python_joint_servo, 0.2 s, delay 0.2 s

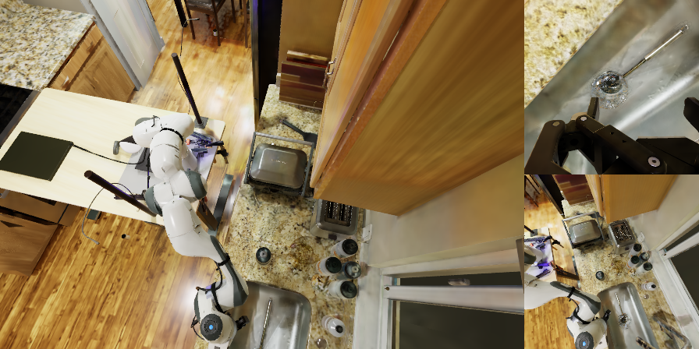R joints -59 66 4 -51 0 128 -12, 467 -698 128, 15 -13 -98, 72 70 1, 85. Camera 542 -507 1355, -9 39 -92, 98 22 0
arm.servo_j([-1.024, 1.152, 0.066, -0.896, 0.007, 2.240, -0.208])
arm.gripper.move(0.085)

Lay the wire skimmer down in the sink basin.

arm.servo_j([-1.025, 1.149, 0.067, -0.905, 0.007, 2.244, -0.204])
